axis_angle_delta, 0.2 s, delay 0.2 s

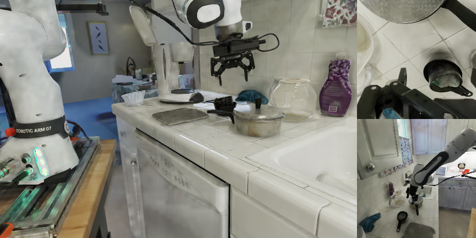R 587 203 145, 20 28 -94, -96 24 -13, 87. Camera 277 -643 274, 11 95 -28, 99 -13 -5

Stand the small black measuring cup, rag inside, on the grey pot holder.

position: 0.3 4.2 -0.9; rotation: -0.38 0.07 0.92 11.6; gripper: 8.8
